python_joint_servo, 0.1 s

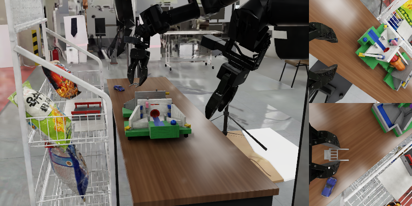R joints -37 -68 46 -79 -16 36 57, 459 -489 71, 19 22 -96, 78 -63 1, 39. L joints -53 67 -69 -132 93 62 28, 322 153 118, 25 -29 -92, -78 -63 -1, 64. Camera 698 1046 438, -20 -94 -29, -98 21 0
right.servo_j([-0.647, -1.182, 0.803, -1.379, -0.283, 0.632, 1.000])
right.gripper.move(0.039)
left.servo_j([-0.933, 1.168, -1.197, -2.310, 1.631, 1.085, 0.494])
left.gripper.move(0.064)

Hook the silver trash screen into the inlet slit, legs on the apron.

right.servo_j([-0.656, -1.287, 0.793, -1.642, -0.296, 0.735, 1.009])
right.gripper.move(0.020)
